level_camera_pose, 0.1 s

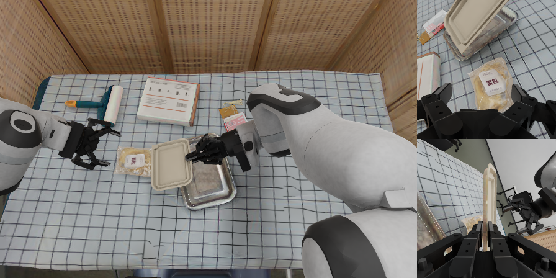R -43 717 228, -92 28 -26, -36 -88 32, 8. L -289 723 257, 65 76 0, -33 28 -90, 85. Camera 870, 1 93 37, 100 -1 0
R489679307408528474464412532008 L428681314565576500467528410085

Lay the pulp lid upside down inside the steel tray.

R501689309411538473460408504008 L430687314525597500464509407085
